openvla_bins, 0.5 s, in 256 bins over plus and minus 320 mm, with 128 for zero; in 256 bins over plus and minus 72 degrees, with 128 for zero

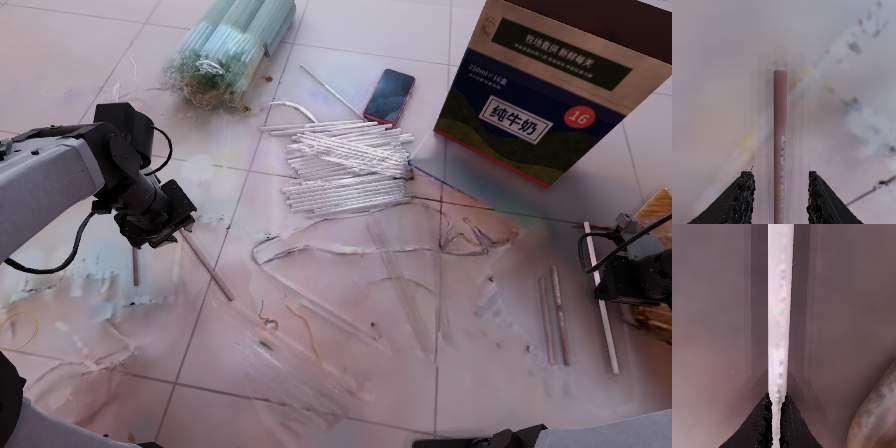R 461 120 569, -3 42 91, 99 14 -4, 6. L -273 13 573, -3 36 93, 76 -60 25, 28. Camera 570, 2 -43 -90

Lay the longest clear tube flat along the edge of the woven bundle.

128 128 128 128 128 128 0 128 128 128 128 128 128 78
